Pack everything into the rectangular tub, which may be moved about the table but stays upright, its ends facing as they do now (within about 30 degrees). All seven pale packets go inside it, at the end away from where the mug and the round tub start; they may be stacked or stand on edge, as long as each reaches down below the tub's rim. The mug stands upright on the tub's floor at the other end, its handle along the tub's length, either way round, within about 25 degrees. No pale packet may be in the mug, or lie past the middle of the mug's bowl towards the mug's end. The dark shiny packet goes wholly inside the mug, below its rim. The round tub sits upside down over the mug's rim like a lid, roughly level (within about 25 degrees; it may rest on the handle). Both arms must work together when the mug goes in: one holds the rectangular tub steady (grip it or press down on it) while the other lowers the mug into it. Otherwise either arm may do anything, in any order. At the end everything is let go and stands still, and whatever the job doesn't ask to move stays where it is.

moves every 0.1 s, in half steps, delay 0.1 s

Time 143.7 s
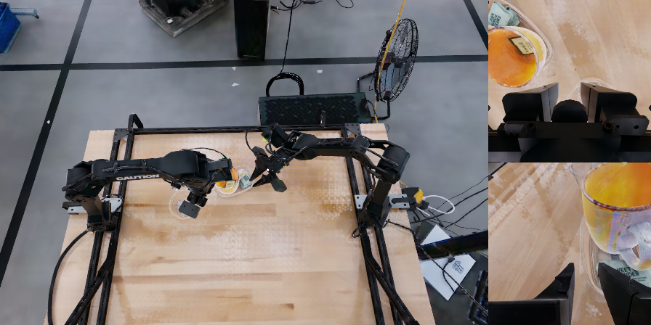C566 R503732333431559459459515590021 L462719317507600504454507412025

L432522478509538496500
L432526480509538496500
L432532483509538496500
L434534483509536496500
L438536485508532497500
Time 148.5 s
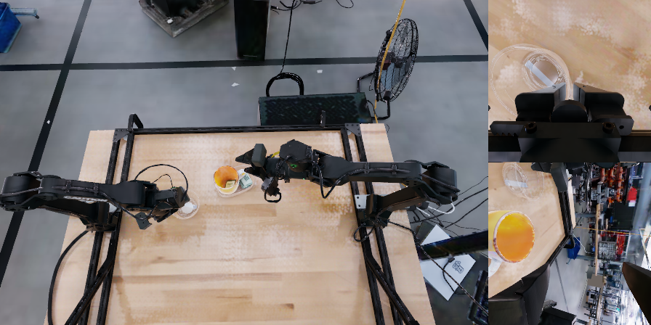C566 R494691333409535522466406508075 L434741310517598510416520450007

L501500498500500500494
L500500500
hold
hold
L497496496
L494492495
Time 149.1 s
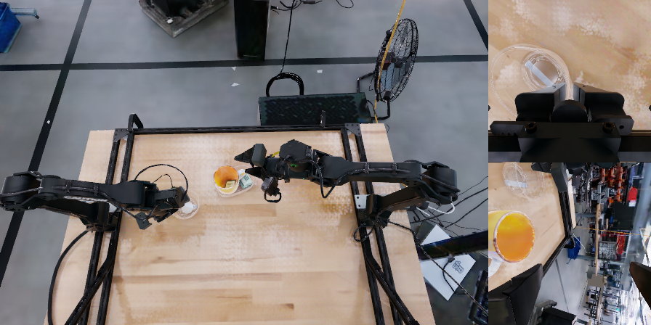C566 R494691333409535522465406508079 L434741310518598510416520450007

L491490495
L492488498
L493490496
L495492497
L495494497
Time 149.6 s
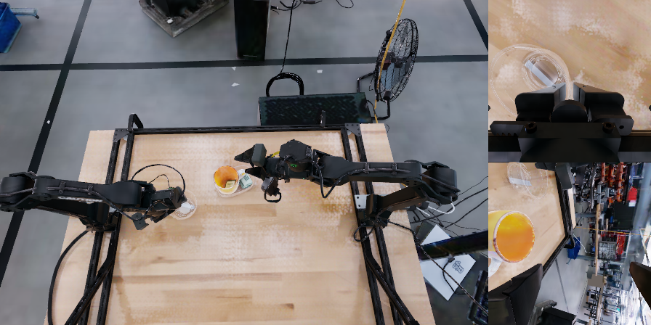C566 R494691333409535522466406508079 L432739309517598510416520450007

L496492495
L495492497
L495492497
L495494497
L495492497
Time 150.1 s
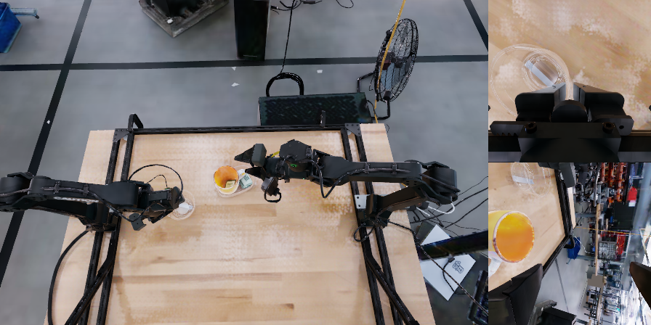C566 R494691333409535522466406508079 L431737308517598510416520450007

L495492497
L495492497
L495492497
L496494498
hold
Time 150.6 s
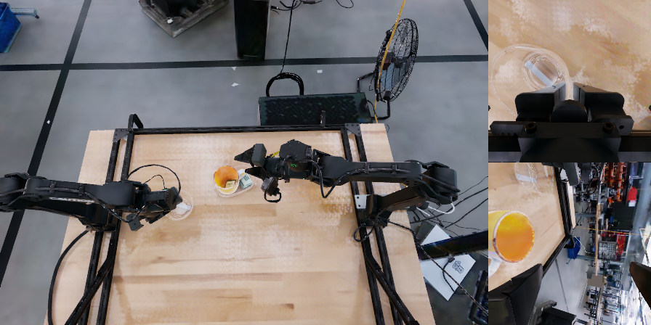C566 R494691333409535522466406508079 L430735307517598510416520450007

hold
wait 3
L509494500498502499494
L527480505495508497494
L552458514493514492494
L573438525491520486494
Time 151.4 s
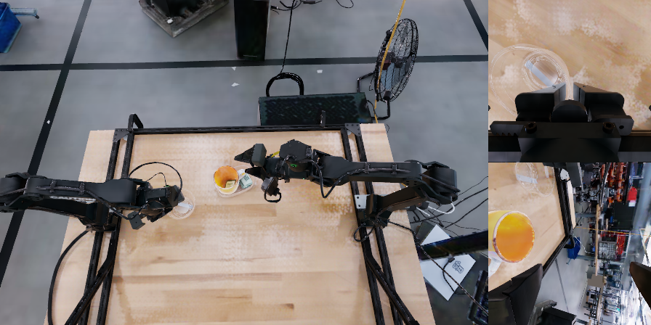C566 R494691333409535522466406508079 L435731308521598506414521453007

L586422538492524480494
L594412554496528478494
L592408566500530475494
L583408575503528472494
L570414577505526473494
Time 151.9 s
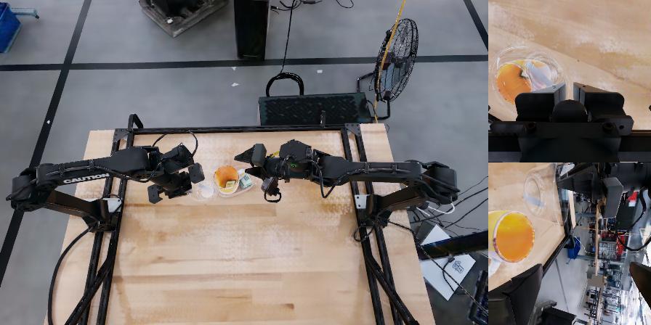C566 R494691333409535522466406508079 L457710323540592497412537472007

L555426572508522477494
L539444559508518481494
L522466536507512488494
L508488515503504495494
hold
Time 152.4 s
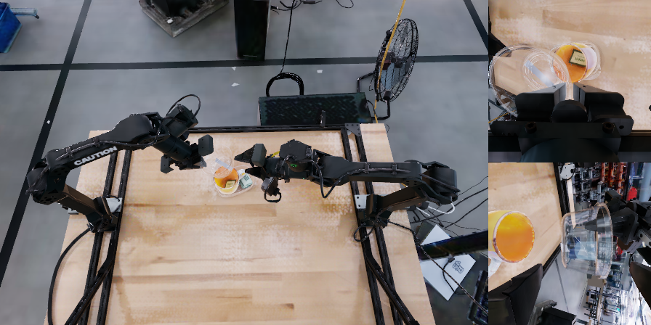C566 R494691333409535522466406508079 L466699335552585495415551486007

hold
hold
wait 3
R489500503
R481504506
R478504507
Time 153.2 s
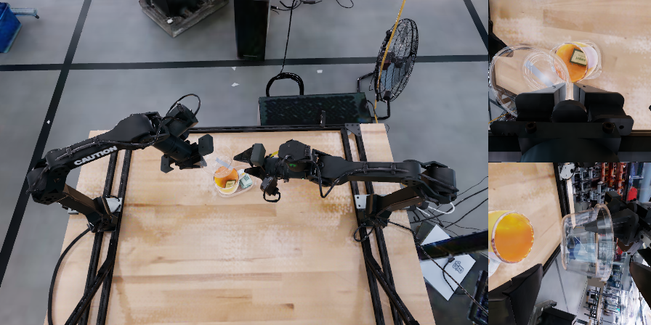C566 R492691334409535523466406508079 L466699335552585495415551485007

R483504507
R484504505
R485504503
R486506504
R487506502
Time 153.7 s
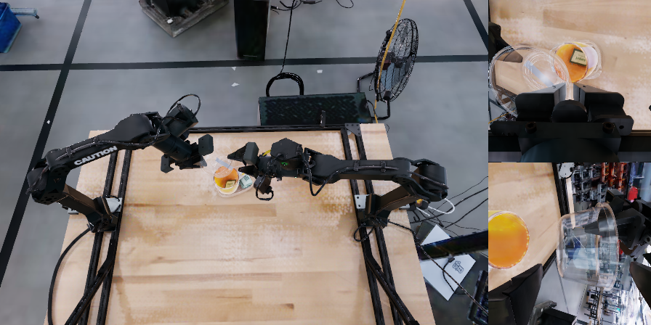C566 R488692335409535523466406508079 L466699335552585495415551485007

R487504502
R489502503
R490502502
R491506504
R490504502
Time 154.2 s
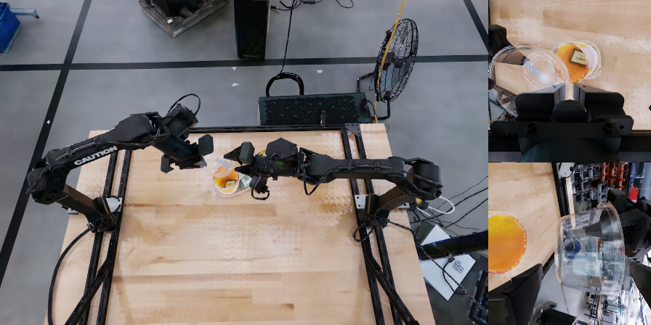C566 R485693336409535523466406508079 L466699335552585495415550485007

R490504502
R490504502
R492504503
R492504503
R489504503
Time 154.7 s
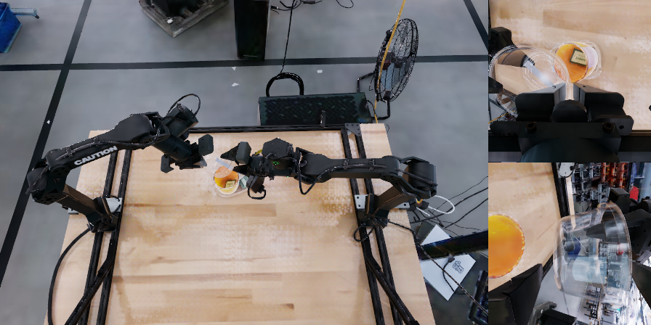C566 R483694336409535523465406508079 L466699335552585495415551485007

R489504503
R492502503
R496502500500500500461
R498502499500500500461
R500500500500500500473
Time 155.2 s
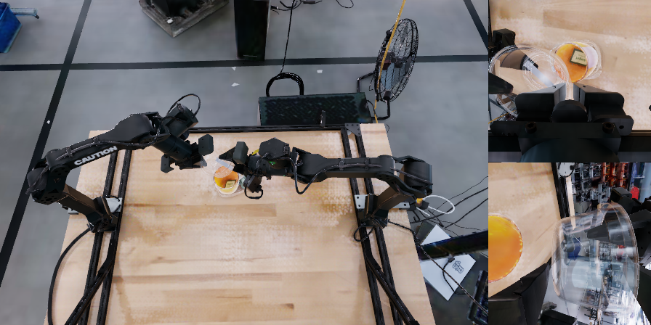C566 R481695337409536523465407508052 L466699335552585495415551485007

R500500500500500500488
R500498500500500500488
R500500500500500500488
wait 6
L500500500500502500516
L500500500500502500516
L500500500499500502513
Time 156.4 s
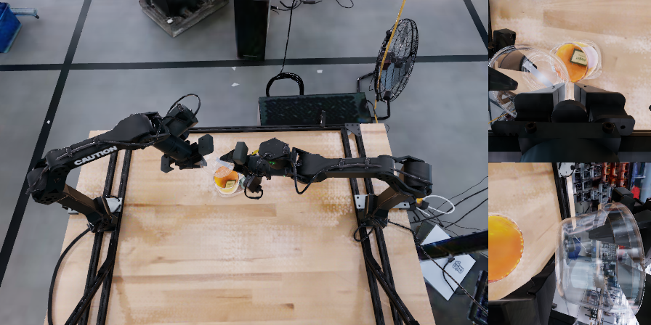C566 R481695337409536523465407508052 L466699335552585495415551486020

hold
hold
hold
hold
L494490499
L486482501
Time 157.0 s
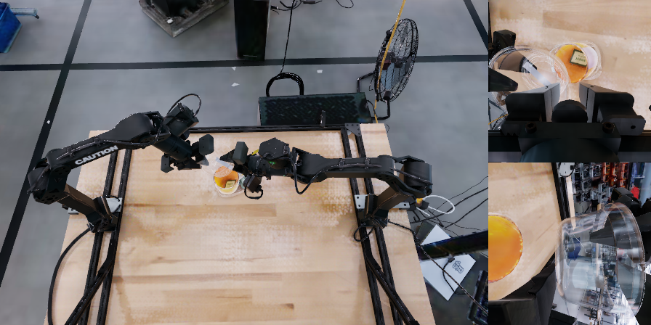C566 R481695337409536523465407508052 L466698335551586494415550485021

L483476502
L484472501
L484474501
L484474501
L480490499511506497500
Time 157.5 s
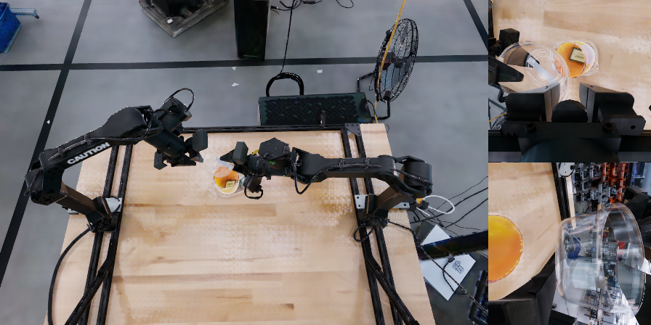C566 R481695337409536523465407508052 L462692336551586494415550485021

L477506497522512496500
L484510496517508498500
R500500500460514511490 L484510496519508499500
R500500500422526520490 L480510494522512496500
R500500500435522516490 L484510496518510496500
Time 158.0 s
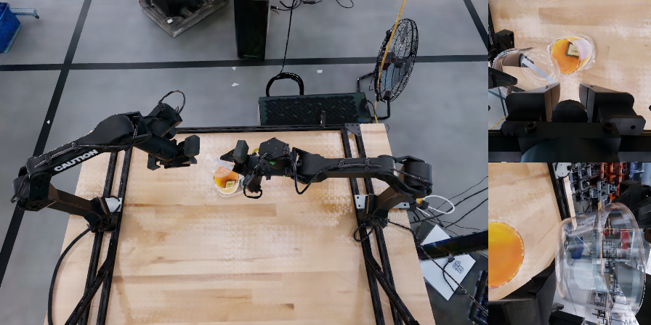C566 R481695337409535522474410535052 L457694334553585504415553502021

R500500500435524516490 L489514499520508497500
R500498500417528520490 L492520494524512497500
R500498500398534526490 L495526493529514497500
R500498500401534525490 L497526492529514497500
R500500500438522515490 L501516494518510496500
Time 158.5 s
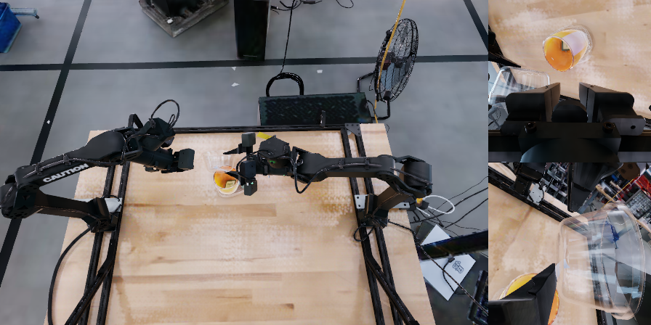C566 R481695337409535522504454589052 L455699333557581515418554521021

R500500500438522515490 L500518496517510498527
R500498500422528520490 L500522496522510496527
R500500500435522516490 L501518494517508498516
R500498500435522516490 L500516496520508497500
R500498500422526520490 L501522494524512497500
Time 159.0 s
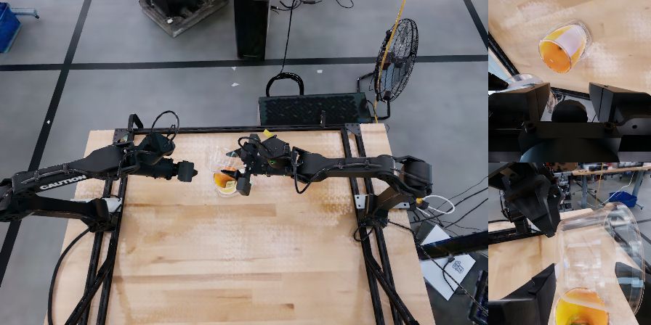C566 R481695336409536522526506596052 L455703331560577522422551535048

R500498500435522516490 L501520494519510499500
R500500500438522515490 L500518496517510498500
R498498499424528521490 L501520494522512496500
R500500500435522516490 L501520494517510498500
R500500500435522516490 L505516496520508497500
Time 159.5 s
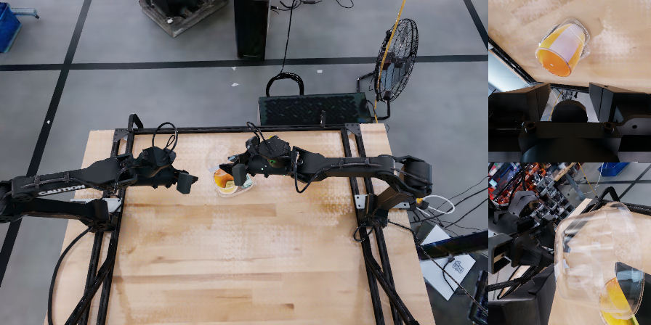C566 R481695336409535522541567562052 L455709330565571529428545553048

R500498500423526518490 L505520494522510496500
R500500500435522516490 L505518494517508498500
R498500499435522516490 L507516495519510499500
R501500498422528520490 L510518494522512496500
R498498499437522517490 L507516495518510496500
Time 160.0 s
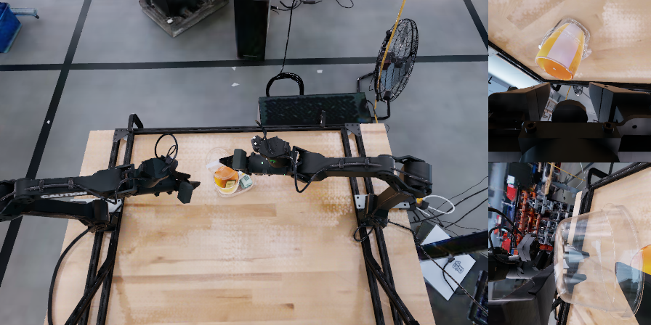C566 R481695337409535522537593503052 L457714328569564534434536566048

R500502500475508505490 L507516495518508496500
L508522493524510497500
L507516495519508499500
R500506500501500503490 L507516495519510499500
R503512499 L510520494522512496500
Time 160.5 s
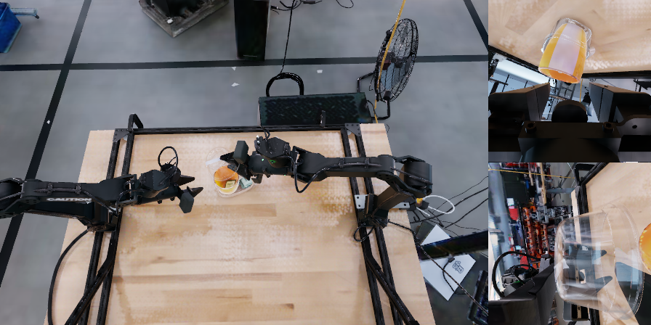C566 R481695337409535522534594492052 L459718327574556538440527575048

R503512499 L506518497517508498500
R501512498501500503490 L507518495517508498500
R501516498 L509522496522510498500
R501512498501500503490 L507518495519510499500
R502518496500500504490 L508514502517508498500
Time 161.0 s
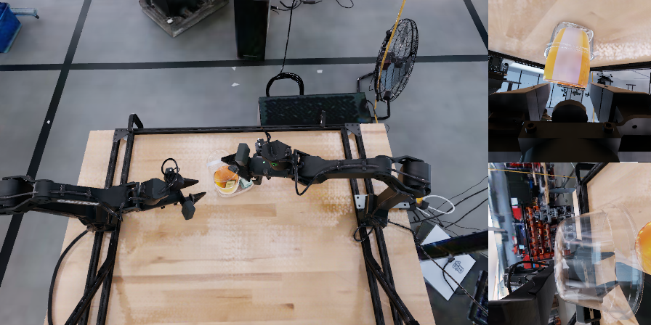C566 R482698336408533522532594492052 L461723326579547540449514585048

R504524497501500507490 L512516504520510497500
R504528497 L512516504520510497500
R503518499 L512516504514508499500
R501512498501500503490 L512516507512506499500
R501514498 L512516507512506499500
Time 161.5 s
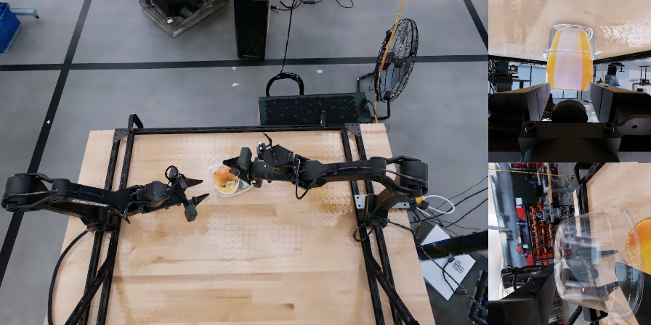C566 R483703336407529522528596493052 L464727327582540540455504589048

R501510498 L507510504507504499500
R501508498501500503490 L507506504
R502508501 L511504506
R503510499 L515502506
R501510498 L513504505
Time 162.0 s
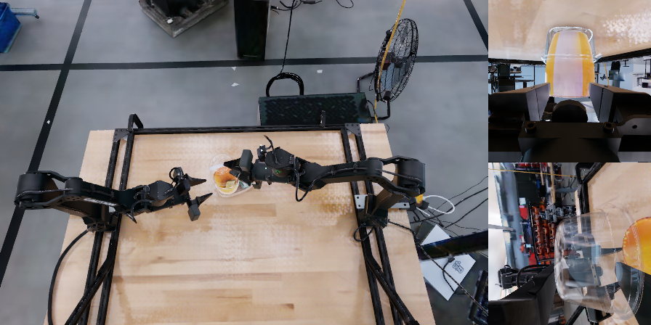C566 R483705336406527522526596494052 L467728328583539540456501590048

R501508498 L509502505
R500506500501500503490 L507500504
R500508500 L507500504
R502508501 L509502505
R500506500 L509502505
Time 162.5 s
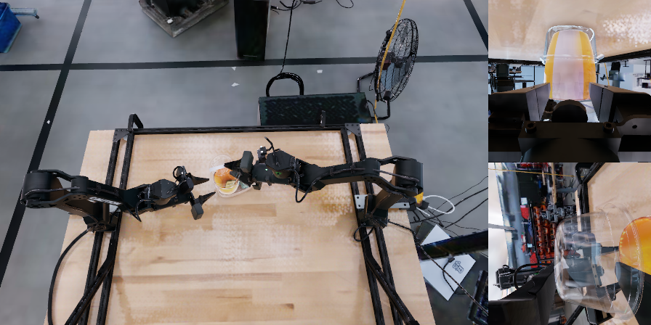C566 R483706335406526523525597494052 L469729330583539540456501590048

R501506498 L510502503
R503506499 L509500505
R501504498501500503490 L507500504
R500506500 L507500504
R500508500 L507502504
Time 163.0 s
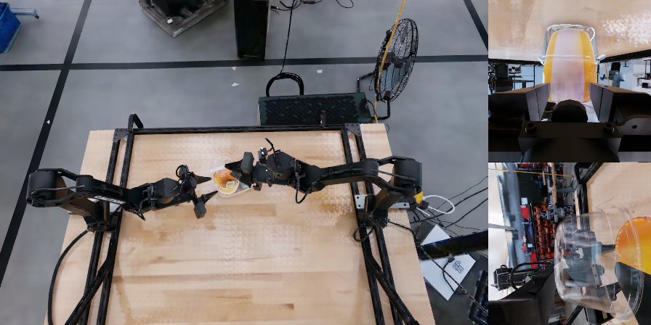C566 R483707335406525523524597494052 L471730330583539540456501590048

R502510501 L509500505
R503508499501500503490 L509500505
R501508498 L508500502
R501504498 L504500500
hold
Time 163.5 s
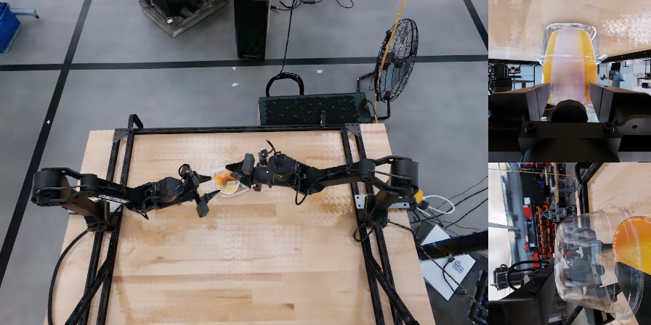C566 R483709335406524523523597495052 L472730331583539540456501590048

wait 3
R499512497
R498524495
R497524494
R499522497
R498522499
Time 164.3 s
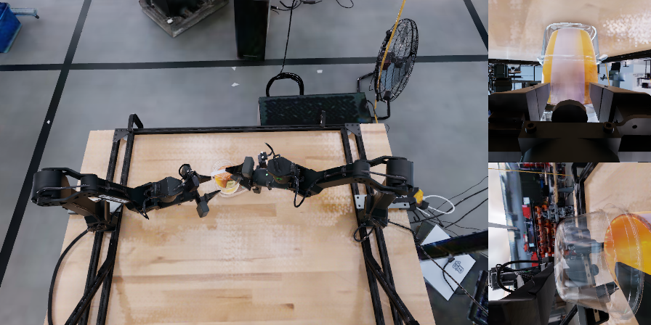C566 R483713334406524523523597495052 L472730331583539540456501590048

R500514500500500500514
R500504500500500500513
R513498498500500500509
R523502494
R529504493
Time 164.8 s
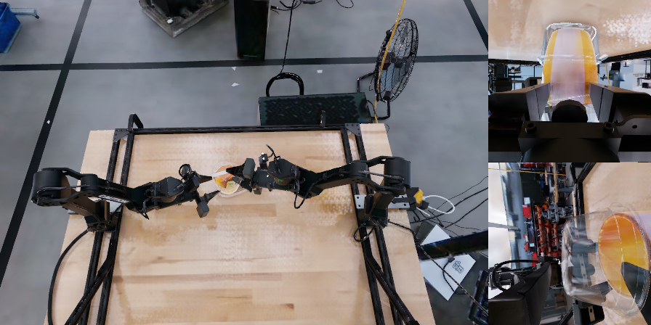C566 R485714334406524523523597495063 L472730331583539540456501590048

R529504493
R519502494
R521502495
R525502495
R529502493
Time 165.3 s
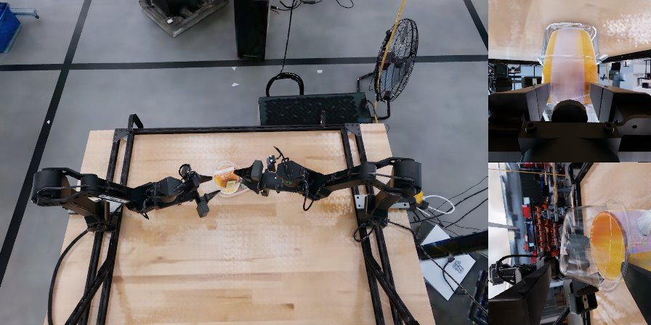C566 R492715332406524523523597495063 L472730331583539540456501590048

R529502493
R529502493
R518500496
R518498496 L500504500
R523494494 L500506500
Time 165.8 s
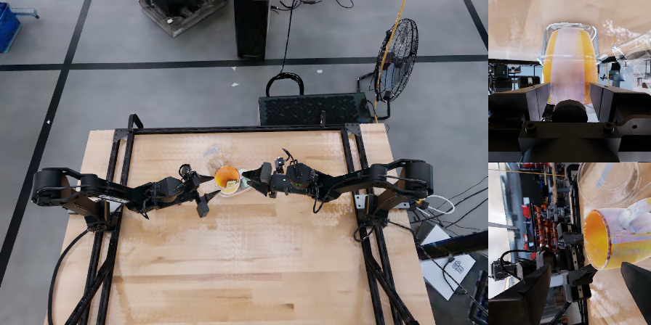C566 R497714331405523523523597495063 L473730331583539540456501590048

R529496493 L500508500
R529496493 L500508500
R528496494 L497510501
R518496496 L498506499
R506500497 L496516500
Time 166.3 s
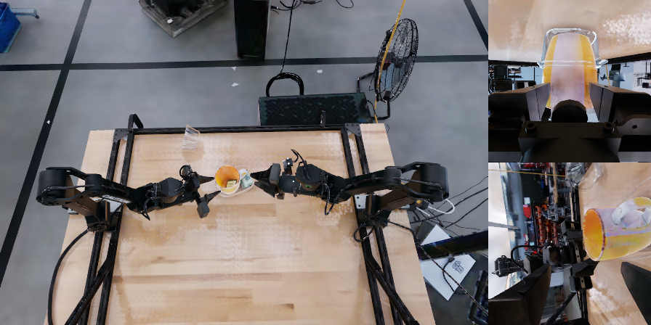C566 R504713329405523523523597495063 L472732331583539540457501590048

L496522498
L495520497
L489508494
L481500492
L479498493
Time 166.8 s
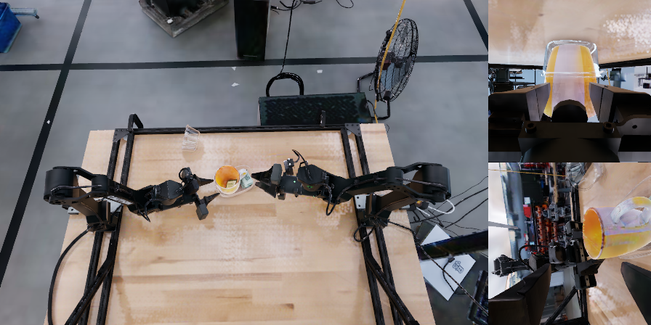C566 R504713329405523523523597495063 L470735330583539539457501590048

L481498492
L485500494
L487498495
L487496495
L487496495
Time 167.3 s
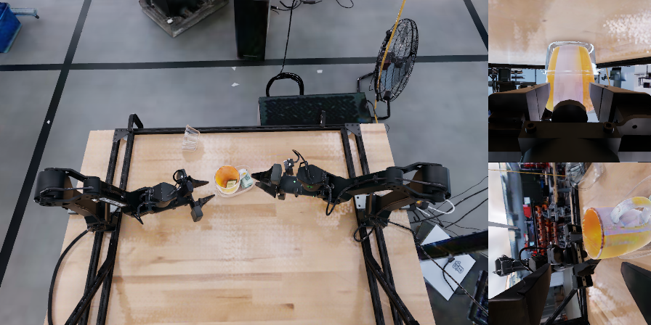C566 R504713329405523523523597495063 L467734328583539539457501590048

L489496494
L490498497
L490500497
L492498498
L490498497
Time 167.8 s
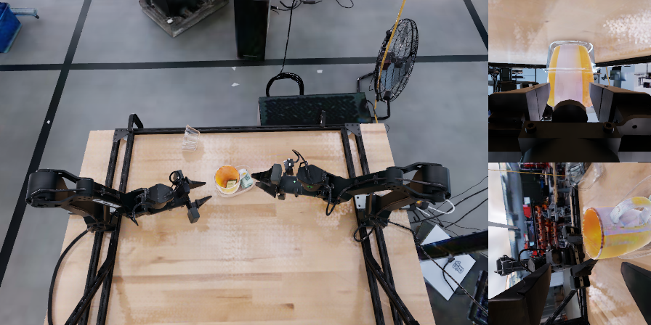C566 R504713329405523523523597495063 L465733327583539539457501590048

L490496497
L492496498
L493496496
L491496495
L490498497
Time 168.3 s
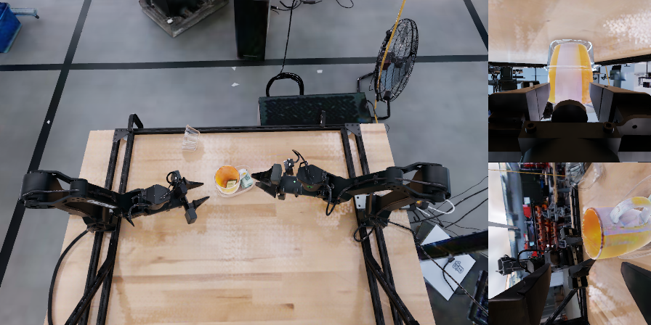C566 R504713329405523523523597495063 L463732326583538539457501590048

L492498498
L492498498
L496500498
hold
hold
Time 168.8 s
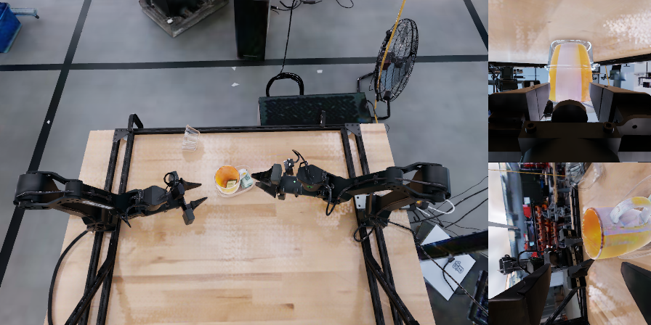C566 R504713329405523523523597495063 L461732326583539539457500590048

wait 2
L492492507497492505526
L485486515494484511526
L483484520493480514516
L484484521491480513500
L486486522492480511500
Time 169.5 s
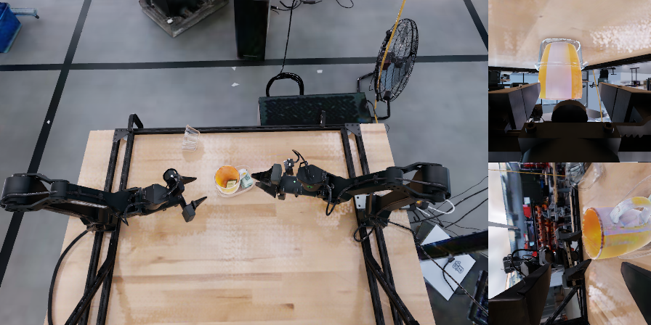C566 R504713329405523523523597495063 L458729329575547547447500585073

L485486524493480512500
L491490518495488509500
L492490519494488508500
L492490520494486508500
L491486525494482511500
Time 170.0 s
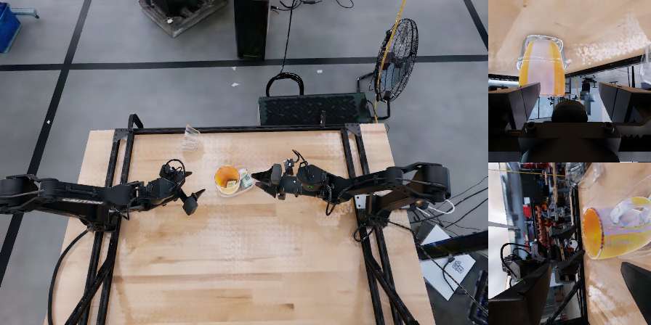C566 R504713329405523523523597495063 L456726334563556553436500577073

L493490521495486509500
L495490522495486509500
L494490524493486510500
L492488528492484511500
L491492525494486511500
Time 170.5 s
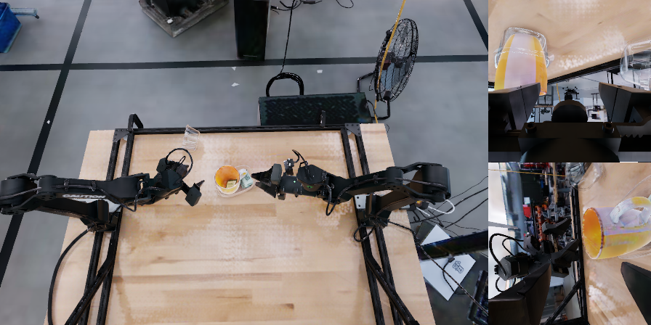C566 R504713329405523523523597495063 L454723340551564558426497567073

L494492524494486511500
L495492527494484511500
L496492529494484511500
L495492527495486509500
L495492527493486510500
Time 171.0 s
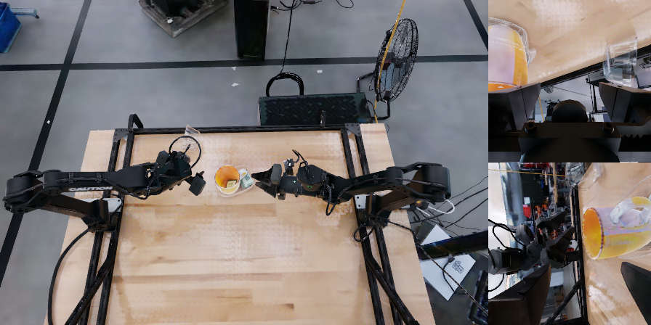C566 R504713329405523523523597495063 L453721346537570561419493558073

L497492528493484510500
L496494529494484511500
L496496525494486511500
L496496525494484511500
L497496528493484510500
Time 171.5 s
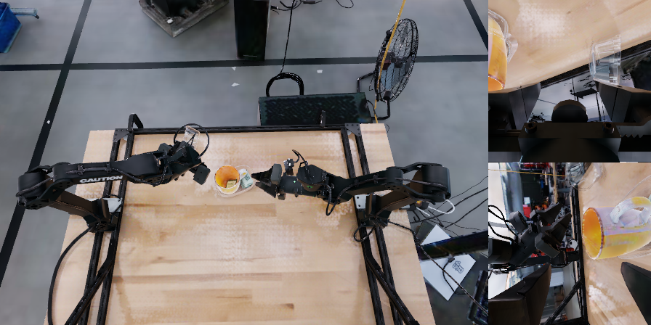C566 R504713329405523523523597495063 L452719353523576561413489547073

L496496529493484510500
L496496525494486511500
L497498523494486511500
L498500526494484511500
L497500528492482511500
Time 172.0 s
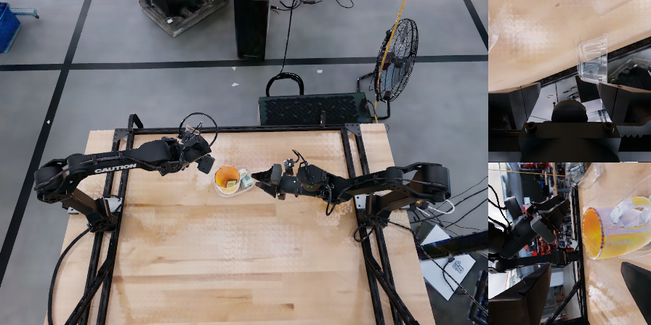C566 R504713329405523523523597495063 L452719360508581559408483536073

L496500520493486510500
L495500518495488509500
L497502519495486509500
L497500519495486509500
L495502518495488509500
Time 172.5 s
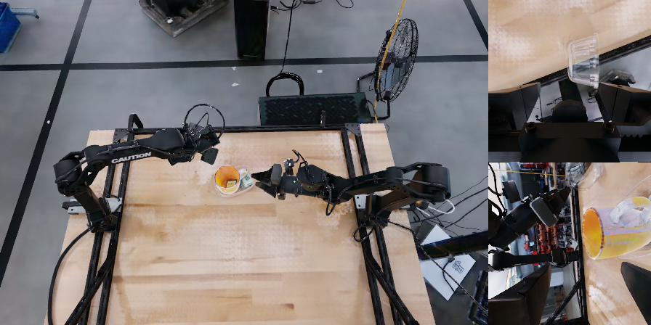C566 R504713329405523523523597495063 L451719365494584555406477525073

L497502514496490507500
L499502511497490505500
L496502512497490505500
L496506512495490506500
L497506510495490506500
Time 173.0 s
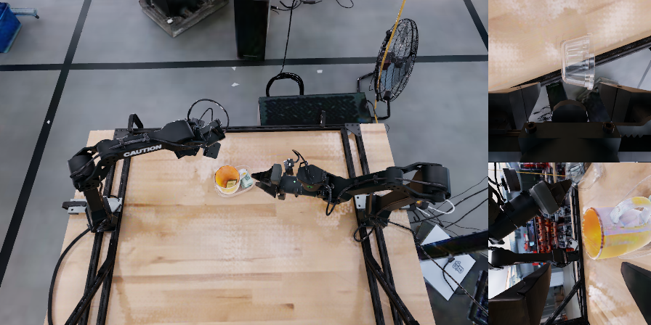C566 R504713329405523523523597495063 L451720368484585551406472518073

L498504508497492505500
L498504508497492505500
L499502506497494505500
L497504505497494505500
L497506505
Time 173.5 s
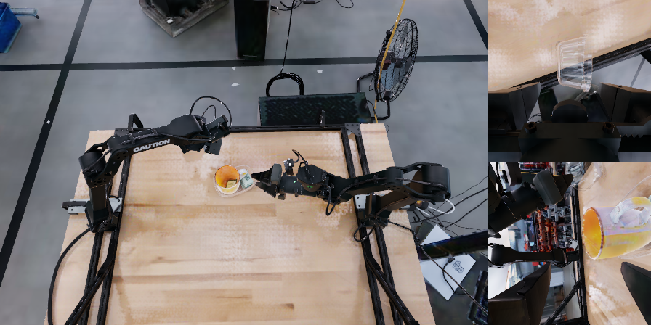C566 R504713329405523523523597495063 L450721370477585548406468513073

L496508507499496502500
L496508507498496504500
L499506506
L497506505498496504500
L496506507
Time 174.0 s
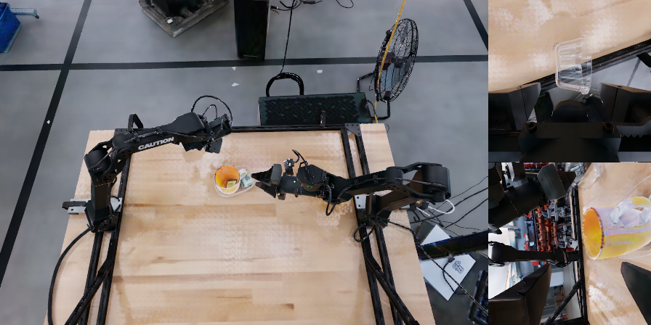C566 R504713329405523523523597495063 L450722371474585546406466510073

L497504505
L498502504
hold
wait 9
L497510505
L494522511
